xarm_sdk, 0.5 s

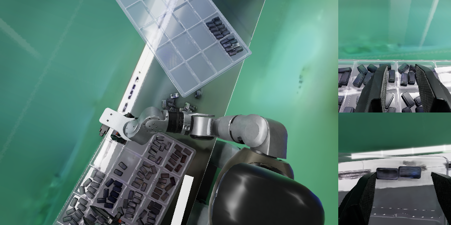R 374 -64 37, 56 0 -83, -8 -100 -5, 60. L 331 188 120, 94 -17 -30, -16 -99 4, 29. Camera 169 2 881, 8 -20 -98, -93 -36 0
right.set_servo_cartesian([374.2, -64.1, 36.6, -176.4, -33.7, -6.6])
right.set_gripper_position(617)
left.set_servo_cartesian([331.2, 188.5, 120.4, 171.9, -72.2, -1.4])
left.set_gripper_position(302)

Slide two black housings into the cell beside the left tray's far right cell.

right.set_servo_cartesian([370.7, -117.9, 72.8, -178.1, -35.9, -9.1])
right.set_gripper_position(614)
left.set_servo_cartesian([331.4, 188.5, 120.4, 171.8, -72.2, -1.4])
left.set_gripper_position(292)
